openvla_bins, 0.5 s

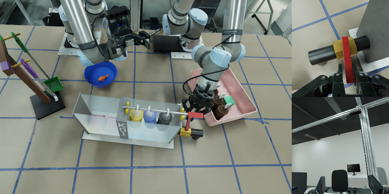R -29 -149 501, 42 59 -69, -90 36 -23, 78. L 208 98 755, -24 83 51, -93 -35 13, 20. Camera 796, 7 -50 -87

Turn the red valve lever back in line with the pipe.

128 128 128 128 128 128 228 140 137 124 125 163 189 58
